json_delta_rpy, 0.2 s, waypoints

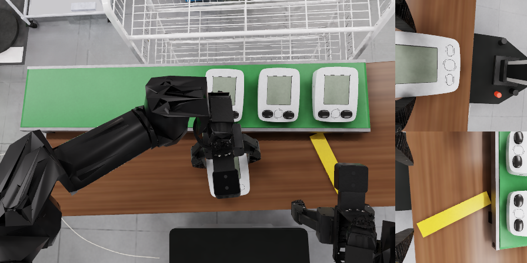R 296 -201 100, 31 -2 -95, -5 -100 1, 97. L 379 12 89, -27 -2 -96, -8 100 0, 96. Camera 309 -12 905, 19 11 -98, -2 -99 -12

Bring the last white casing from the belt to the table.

{"right": {"position": {"x": 0.1, "y": 0.0, "z": 0.1}}, "left": {"position": {"x": -2.2, "y": -13.2, "z": -16.3}, "rotation": {"roll": 0.0, "pitch": 0.6, "yaw": -6.6}, "grip": 0.87}}
